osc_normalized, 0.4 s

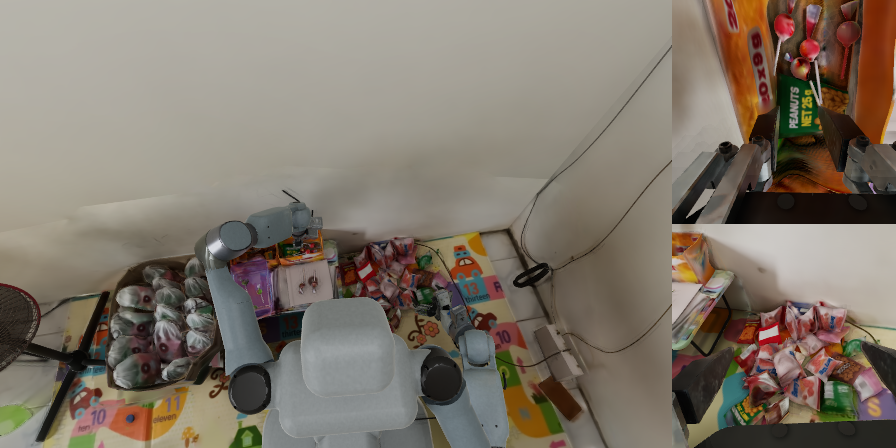R 303 -311 386, 78 26 -57, 32 -95 0, 101. L 576 143 290, 14 10 -98, -99 -2 -14, 32. Camera -86 18 1635, 48 -3 -88, -8 -100 -1

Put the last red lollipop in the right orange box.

[0.000, 0.000, 0.000, 0.000, 0.000, 0.000, -1.00, -0.131, -0.103, 0.365, 0.001, 0.000, 0.002, 0.36]
